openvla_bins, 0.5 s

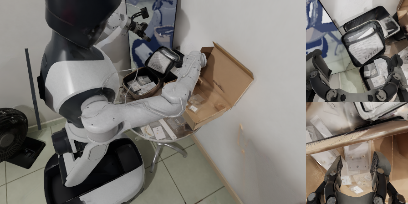R 199 -99 1182, -5 42 91, 97 -21 15, 62. L -26 -425 1209, 81 22 55, 20 78 -59, 120. Camera 1032, 0 -60 -80

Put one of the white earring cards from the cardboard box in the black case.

127 132 132 126 125 124 131 128 128 128 128 128 128 255
